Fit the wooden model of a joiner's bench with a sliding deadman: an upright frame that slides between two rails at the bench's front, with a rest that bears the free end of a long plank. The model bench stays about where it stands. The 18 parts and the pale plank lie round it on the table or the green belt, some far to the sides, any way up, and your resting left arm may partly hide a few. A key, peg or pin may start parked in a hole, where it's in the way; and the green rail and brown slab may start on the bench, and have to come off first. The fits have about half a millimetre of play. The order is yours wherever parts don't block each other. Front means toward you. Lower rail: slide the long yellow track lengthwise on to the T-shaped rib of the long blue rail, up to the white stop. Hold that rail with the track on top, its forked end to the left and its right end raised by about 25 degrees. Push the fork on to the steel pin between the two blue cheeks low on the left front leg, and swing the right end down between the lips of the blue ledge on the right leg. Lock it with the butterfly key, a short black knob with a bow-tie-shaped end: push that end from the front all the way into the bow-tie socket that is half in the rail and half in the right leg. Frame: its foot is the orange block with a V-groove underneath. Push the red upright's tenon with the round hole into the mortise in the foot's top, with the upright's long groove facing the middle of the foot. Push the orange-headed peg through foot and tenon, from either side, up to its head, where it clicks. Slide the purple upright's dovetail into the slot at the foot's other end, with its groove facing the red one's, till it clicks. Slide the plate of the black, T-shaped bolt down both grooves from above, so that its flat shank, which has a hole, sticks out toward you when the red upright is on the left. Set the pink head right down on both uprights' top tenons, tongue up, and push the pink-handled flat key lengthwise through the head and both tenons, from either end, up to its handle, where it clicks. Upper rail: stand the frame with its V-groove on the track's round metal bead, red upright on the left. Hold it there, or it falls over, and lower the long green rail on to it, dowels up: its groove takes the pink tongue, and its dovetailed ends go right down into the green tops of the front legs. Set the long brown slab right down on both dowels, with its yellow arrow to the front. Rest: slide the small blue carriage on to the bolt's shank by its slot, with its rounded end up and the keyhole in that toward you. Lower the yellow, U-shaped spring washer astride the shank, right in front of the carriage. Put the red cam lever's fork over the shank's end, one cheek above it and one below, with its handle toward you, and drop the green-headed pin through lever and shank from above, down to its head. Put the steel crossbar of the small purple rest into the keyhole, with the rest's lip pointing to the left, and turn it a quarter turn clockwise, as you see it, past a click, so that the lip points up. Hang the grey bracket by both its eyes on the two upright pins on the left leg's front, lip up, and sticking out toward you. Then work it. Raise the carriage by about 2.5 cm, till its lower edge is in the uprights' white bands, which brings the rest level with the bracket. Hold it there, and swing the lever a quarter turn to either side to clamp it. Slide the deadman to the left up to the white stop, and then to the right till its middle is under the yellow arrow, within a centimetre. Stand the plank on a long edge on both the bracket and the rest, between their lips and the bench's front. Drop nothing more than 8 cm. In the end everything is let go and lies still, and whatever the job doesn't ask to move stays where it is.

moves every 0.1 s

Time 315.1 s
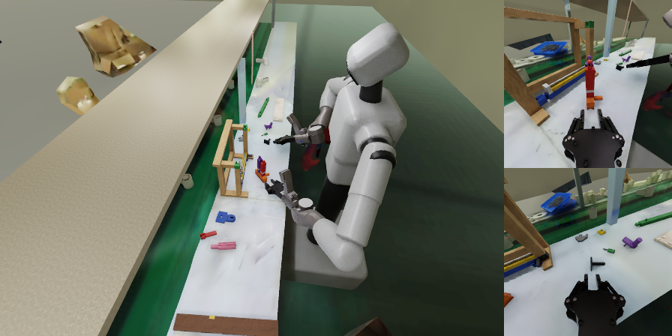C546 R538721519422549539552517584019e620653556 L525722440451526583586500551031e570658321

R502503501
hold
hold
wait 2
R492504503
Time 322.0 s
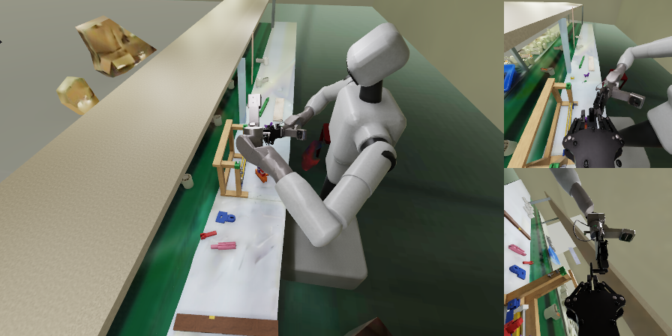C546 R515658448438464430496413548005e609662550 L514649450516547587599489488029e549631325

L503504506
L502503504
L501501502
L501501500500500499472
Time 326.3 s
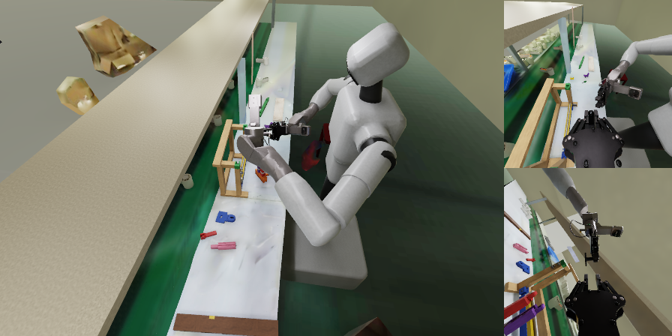C546 R522661463436461434494416554019e617653556 L515651451516548586599489487013e548631327

R503508552490504492500 L503511502492508506490
R504511556490504491500 L505516505488513510490
R504511556490504492500 L506521506485516513490
R504510548492504493500 L507522508483517513490
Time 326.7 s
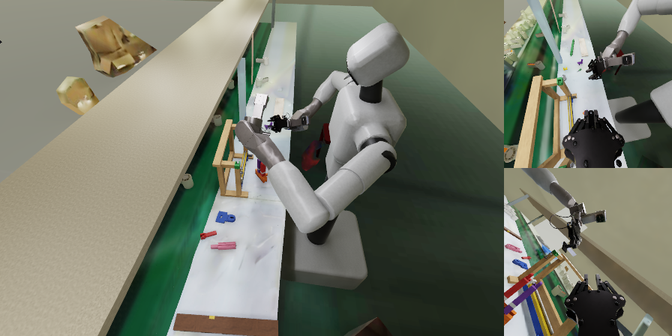C546 R524664485429459443489427567019e622644559 L517659452523566571595500470013e542627334

R503509539493503494500 L507522508483517513490
R502506526495502496500 L507521508483518514490
R501505518498502497500 L508522507483518514490
R500503509 L507522507483517513490
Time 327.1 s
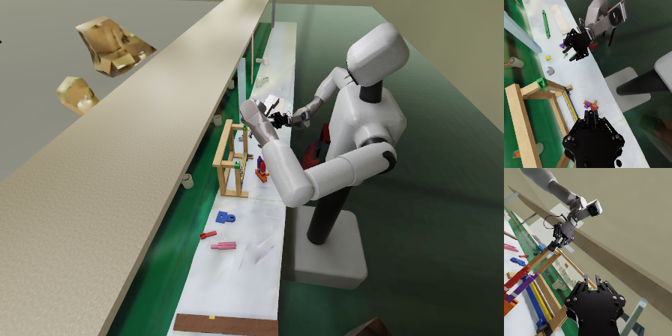C546 R525666494425459448487432572019e623640561 L520669455522586546584507446013e534617347

R500502504 L507523506483517513490e489465538
L507522507483517514490e492461541
L505523505482517515490
L505521505483516513490
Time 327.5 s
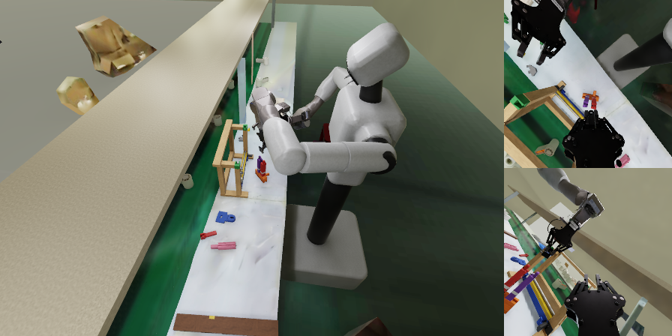C546 R525666495425460448487432572019e623639561 L522679457512597519566506426013e531605364

L506519505485515511490
L504516504488513509490e505471538
L504514503490511508490e509470535
L497513500493506507490
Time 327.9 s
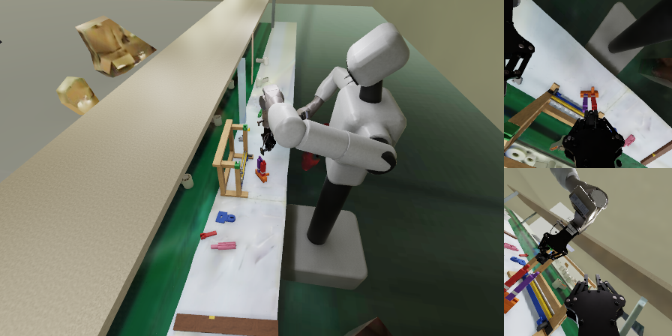C546 R525666495425460448487432572019e623640561 L524685458502600502552501415013e532597378

Re503504498 L499515501496503503490
Re504505498 L499513500
L501510500e503494507
L500505500e503492504
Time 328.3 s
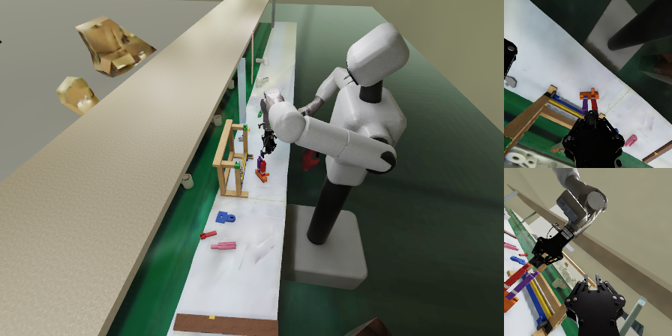C546 R525666495424460448487432572019e624640560 L524690459501600500551500414013e532596381

L498500499
hold
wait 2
L500502501500500502490
L500504501499499503490
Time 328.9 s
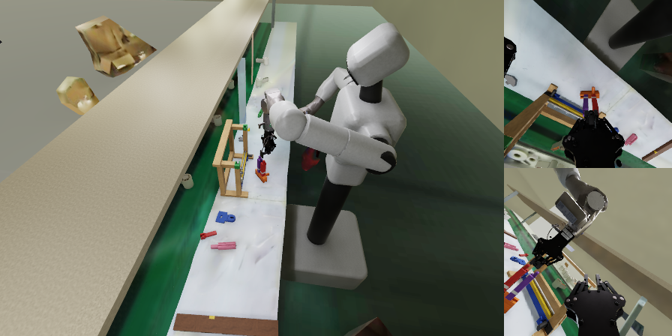C546 R525666495425460448487432572019e624640560 L524690459499600500551500414013e533595382

L501506500
L500507500
L500506500e502496505
L501507500e502496505
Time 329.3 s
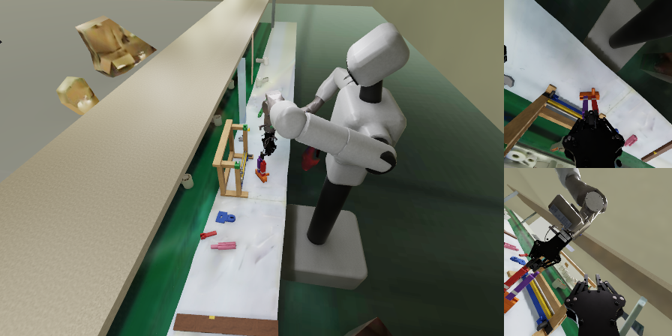C546 R525666495425460448487432572019e624640560 L524693459498600499552500414013e533595383

L499506499
L499506499
L500505500
L500504500
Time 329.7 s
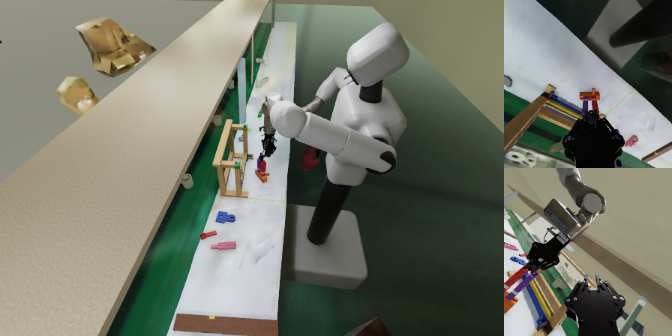C546 R525666495425460448487432572019e624640560 L524695459498600499552500414013e533595384

L500504500
L500504500
L500504500
L500504500
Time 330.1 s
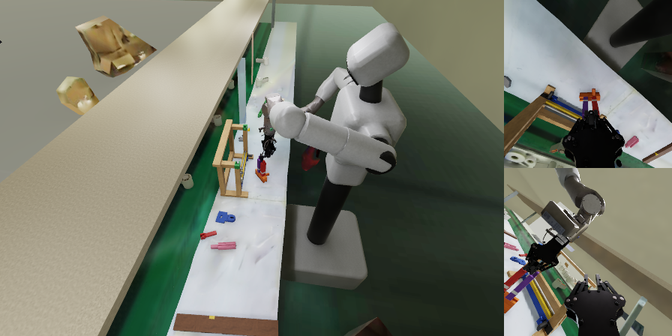C546 R525666495425460448487432572019e624640560 L524696459498600499552500414013e533595384

L501504500
L501503500
L500505500
L500508500
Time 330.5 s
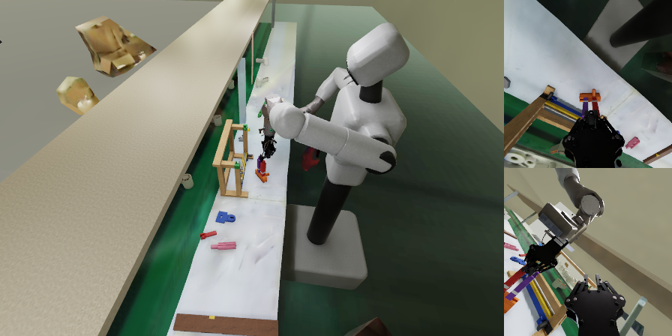C546 R525666495425460448487432572019e624640560 L524697459498600499552500414013e532596385

L501507500
L501507500
L500508500
L500507500
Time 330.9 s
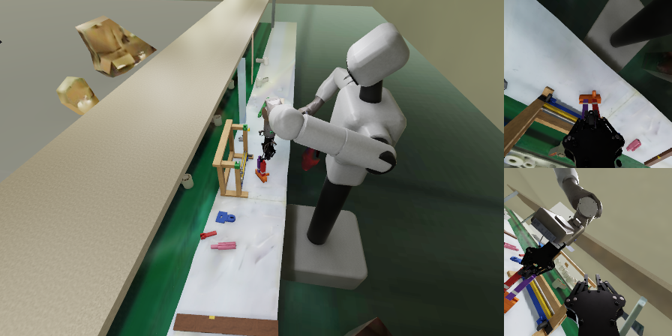C546 R525666495425460448487432572019e624640560 L524700459498600499551500414013e532598385

L500507500
L500507500
L500507499
L500507500
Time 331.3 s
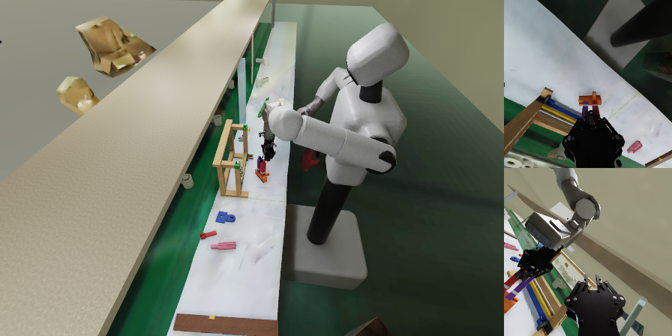C546 R525666495425460448487432572019e624640560 L524702459498600499552500414013e532599386

L500508500
L500507500
L500507500
L500507500
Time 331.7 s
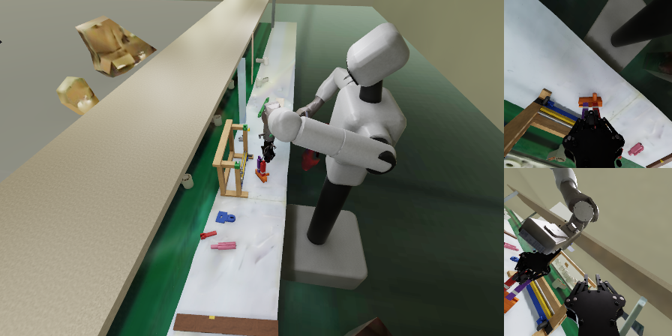C546 R525666495425460448487432572019e624640560 L524705459498600499551500414013e531601386

L500507499
L500507500e497511498
L500508500e496512498
L500500500500500500490
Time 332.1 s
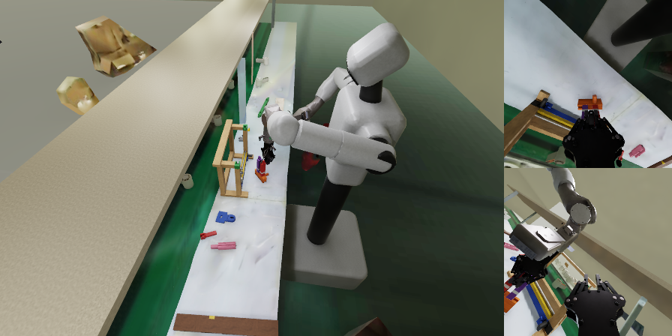C546 R525666495425460448487432572019e624640560 L524707458497600498551500414013e530604386

L500500500
hold
hold
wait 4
L500503500
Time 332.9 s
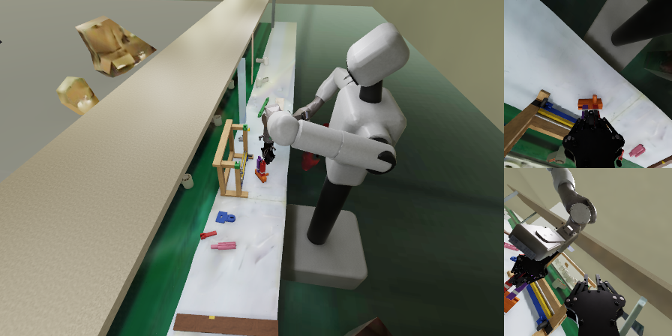C546 R525666495425460448487432572019e624640560 L523708459497600499551500414013e530604386

L500506500
L500506500
L500506500
L500507500500500499490
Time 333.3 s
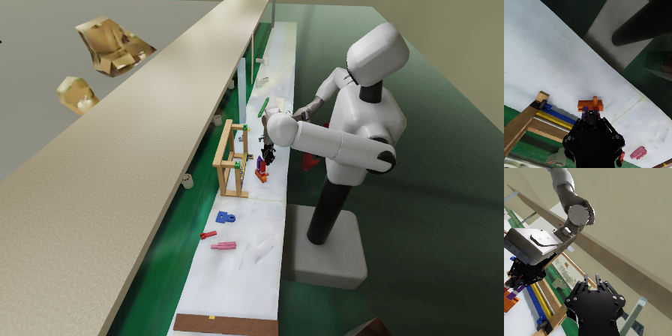C546 R525666495425460448487432572019e624640560 L524710459497600499551500414013e530605386

L500506499
L499506500
L499507500e498511499
L500506500e498511498
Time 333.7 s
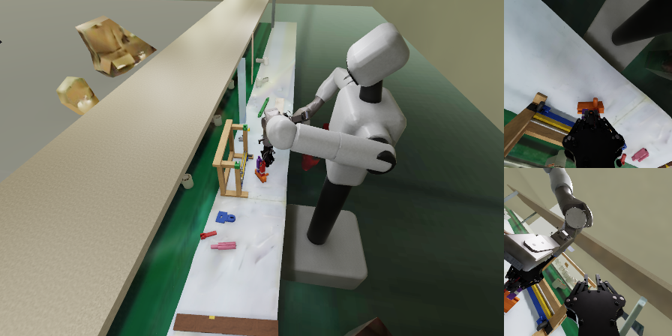C546 R525666495425460448487432572019e624640560 L523713458497600498551500414013e530608386

L502505500
L500505501
L499505501
L500506500
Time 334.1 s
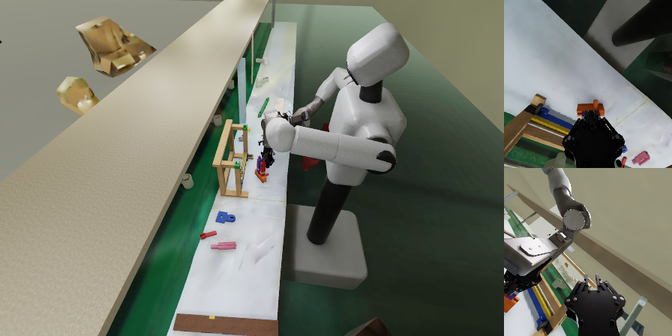C546 R525666495425460448487432572019e624640560 L524714459498600499551500414013e529610386

L500507500
L500506500500499499490
L500506500
L500507500
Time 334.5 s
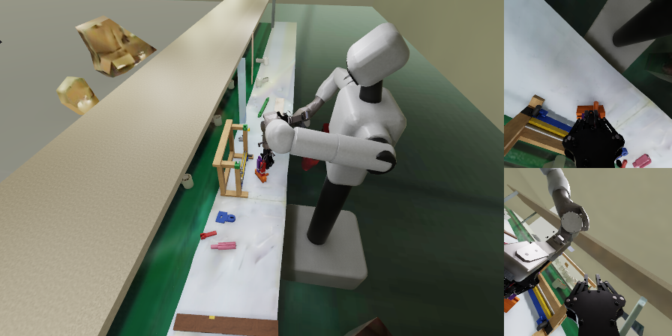C546 R525666495425460448487432572019e624640560 L523717459498600499552500415013e529612387

L501506500e499510498
L501504500e499510498
L501503500
L500502500
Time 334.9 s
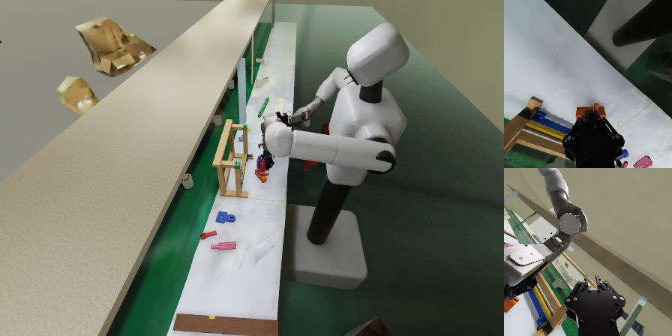C546 R525666495425460448487432572019e624640560 L523718458498600499552500414013e529614386

L500503500
L500500500
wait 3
L500500500500500500514
L500500500500500500511
L500500500500500500509
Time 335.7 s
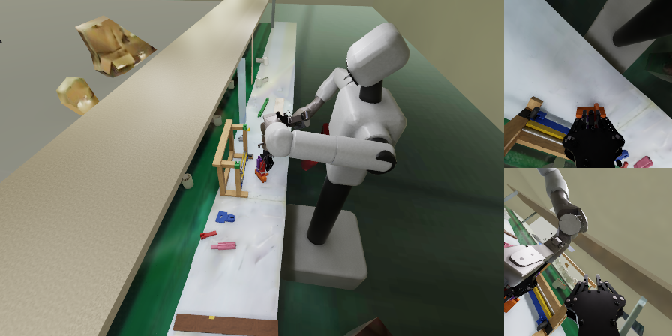C546 R525666495425460448487432572019e624640560 L523718459498600499552500415022e529614386

hold
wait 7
L500490500
L500481500
L500474500
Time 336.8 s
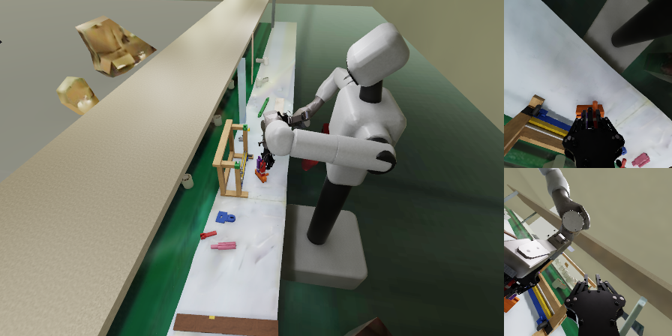C546 R525666495425460448487432572019e624640560 L524714458499600499552499414023e529612385

L502473500
L512481494501503499513
L521491488502505498513
L532496478503506496509
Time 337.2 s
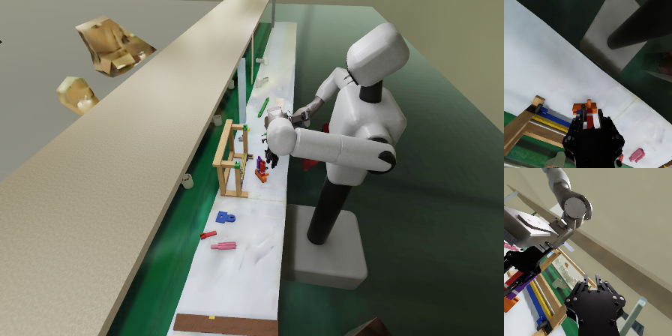C546 R525666495425460448487432572019e624640560 L530708455501600500548500412035e529608378

L538495472504507495500
L529498457505504496500
L518501446506501496500
L498507440505495497500
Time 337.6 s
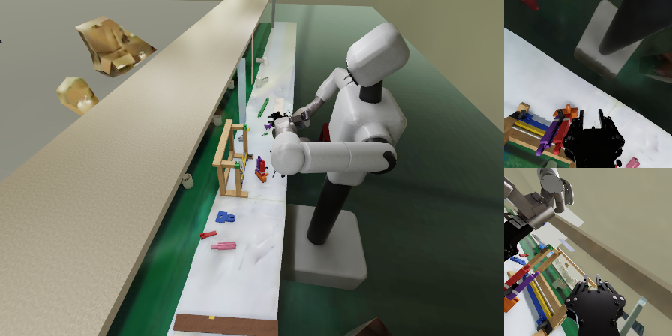C546 R525666495425460448487432572019e624640560 L540708437507599508544504410036e532607358

L482510442504491499500
L471511443503492502500
L467510445502494505500
L464508446500498508500
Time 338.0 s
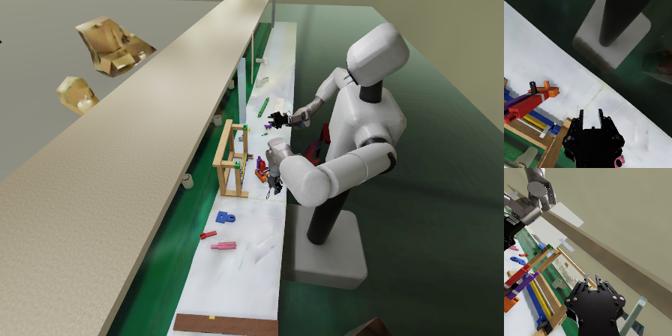C546 R525666495425460448487432572019e624640560 L528712415501599513550511414036e542608335

L463507448498502511500e529508461
L461506449497506514500e529512465
L463507450496508515500
L462506451495510517500
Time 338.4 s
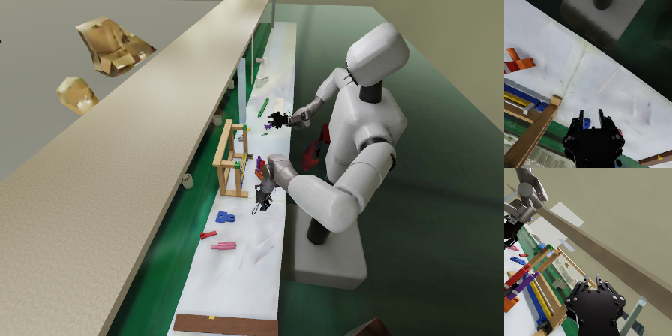C546 R525666495425460448487432572019e624640560 L511715394480597509537516408036e553611322

L459505451494512518500e531516473
L459504451493511517500e532521475
L460505451494510516500
L460505452493510514500
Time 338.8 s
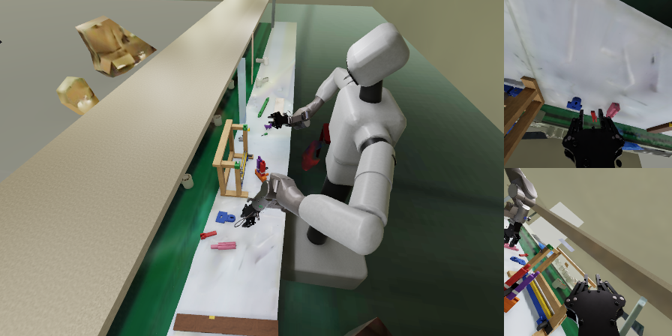C546 R525666495425460448487432572019e624640560 L493716375456590506514514402036e564616314

L461506449491508511500
L466504457491505506500e505509497
L471503463491502501500e498508500
L479502476494501500500
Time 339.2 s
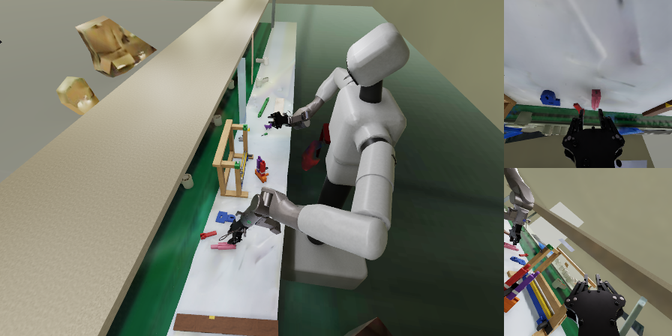C546 R525666495425460448487432572019e624640560 L480718359450587499506502400036e566619312

L485500485496501500500
L493500494
L497499498
hold
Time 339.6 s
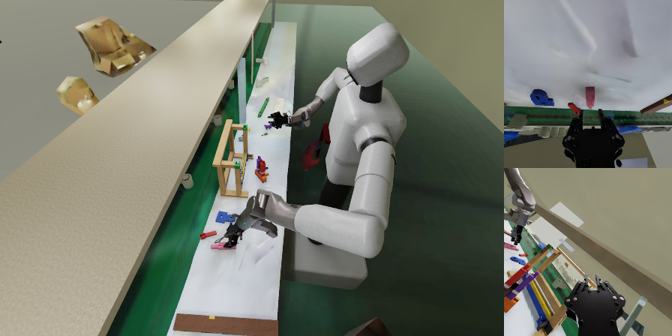C546 R525666495425460448487432572019e624640560 L478718357450587497505499400036e564619313

hold
L494506500
L490512500501499501500
L490515499
L496510498
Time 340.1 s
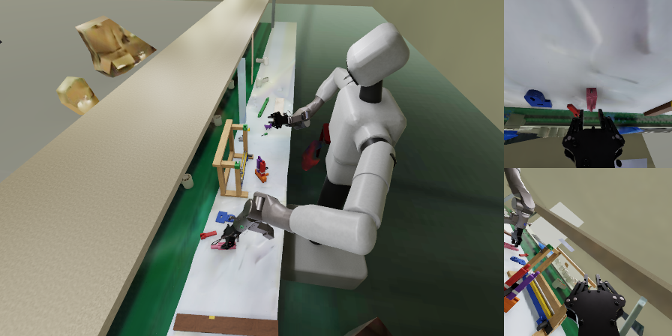C546 R525666495425460448487432572019e624640560 L474721357449586497506500400036e561619315

L497508499
L496508499
L496509499
L497508499
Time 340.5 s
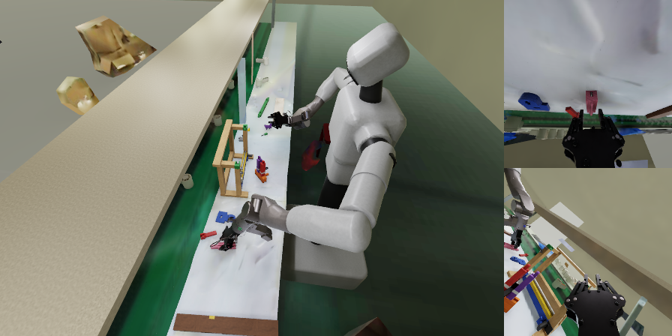C546 R525666495425460448487432572019e624640560 L473724356449586497506500400036e559620316

L497508499
L497508499
L497507499
L499504500
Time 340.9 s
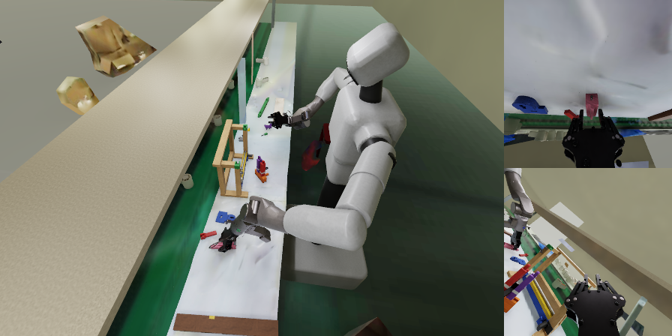C546 R525666495425460448487432572019e624640560 L472726356450586497506500400036e558621317

L500502500e501505499
L500501500500500499465e501505499
L500501499500499500465
L499500498500499500477
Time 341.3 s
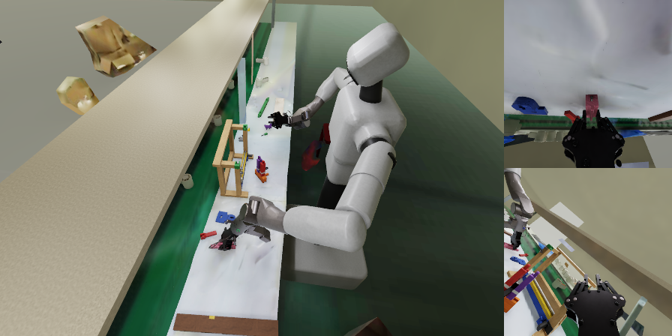C546 R525666495425460448487432572019e624640560 L472727357450586497506500400022e558622317

L500500499500500500480
L500500499500500500480
L500500499500500500480
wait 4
R498502493505497499511 L499490500
R497504487510494497511 L499480501
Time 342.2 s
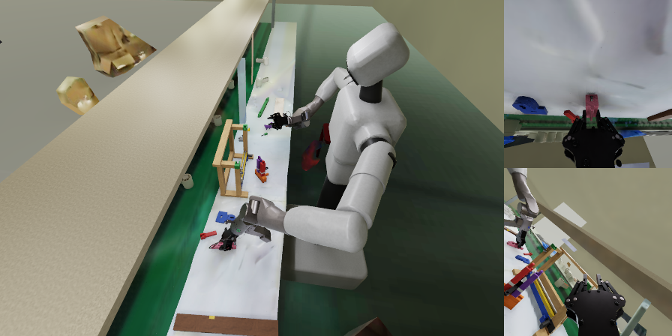C546 R525668493426464444483429568025e624639561 L472725356451587497506500400022e559622317

R495503481517491496507 L498472503
R494504476521488495500 L499471504
R493503475522488495500 L505477514503503500490
R493503475522488495500 L510484524505505499490
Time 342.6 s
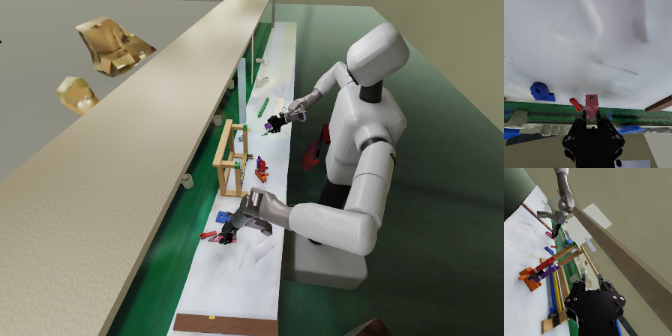C546 R523672482435491425466415540029e623633562 L474716360451587500503502400022e562619314

R494502474522487495500 L516486535507508497490
R493502474522487495500 L520483541509510496490
R492501474522487495500 L523479548510511495490
R492500473521487496500 L526478552510512495490
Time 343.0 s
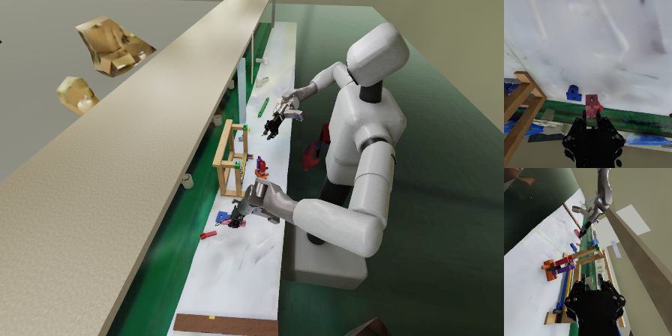C546 R521677472452525416452412502029e619635562 L483710377459589518490515402022e564618313

R492498472521487496500 L526476555510513495490
R492499471521487496500 L527477555510512495490
R492496474517489498500 L527476556511513495490e494502504
R492495478513491498500 L528478555511513495490e491503505
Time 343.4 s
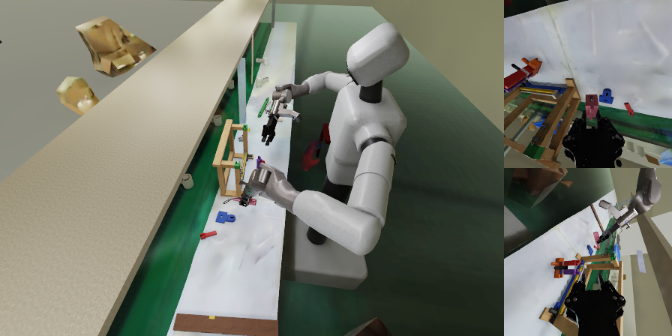C546 R519679462469552420448421468029e608645559 L494701399471588538475531408022e562617315

R494497486509494498500 L528479555510513494490
R495496490505496499500 L530479555510513494490
R498499496 L528478555510513495490
R499498498 L529478555510513495490
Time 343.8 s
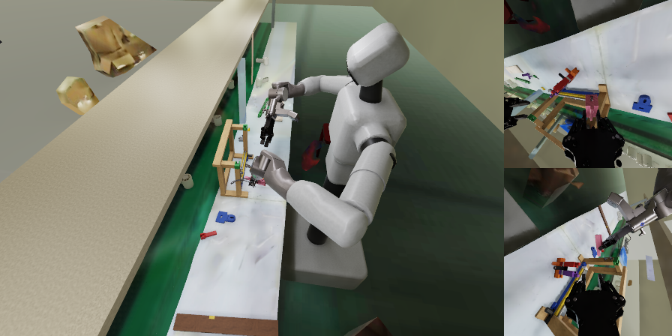C546 R518679459474558423448424460029e601648556 L506692421487583554463547420022e556616319

L529478555510513494490
L529479554510513494490
L524483545509511496490e481507517
L520487536507509496490e485509515
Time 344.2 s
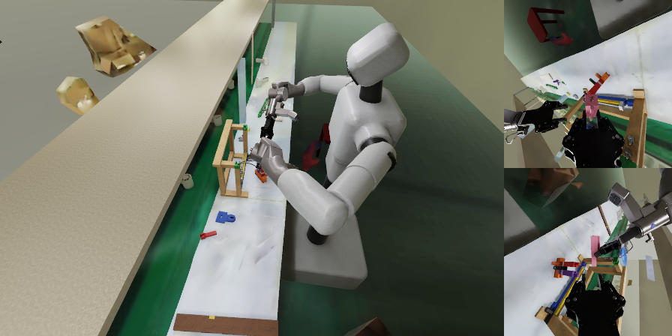C546 R518678459474558423448424461029e601648556 L517685441503575566454560434022e548617326

L514491525505506497490
L509494518503504498490
L504497508
L501499503
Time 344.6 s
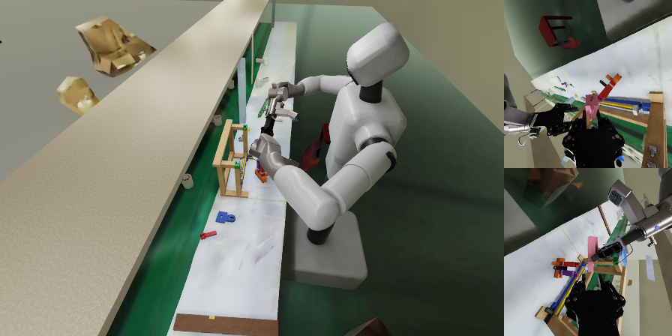C546 R518678459474558423448424461029e600648556 L520683447508573568453563438022e545618329

hold
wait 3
R497505493501500501500
R494509487
R495509485500499502500
